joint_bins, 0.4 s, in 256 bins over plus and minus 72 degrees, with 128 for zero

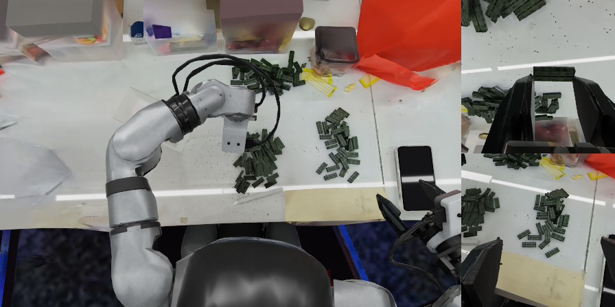R joints 21 -38 -69 -49 27 74 72, 168 -273 200, 73 34 -59, 40 -92 -3, 80. L joints -91 34 -85 24 27 -36 -63, 330 40 79, 21 0 -98, 2 100 1, 31. Camera 126 36 711, 17 2 -99, 9 -100 0

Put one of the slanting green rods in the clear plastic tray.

128 128 128 128 128 128 128 255 126 148 129 126 119 113 125 0
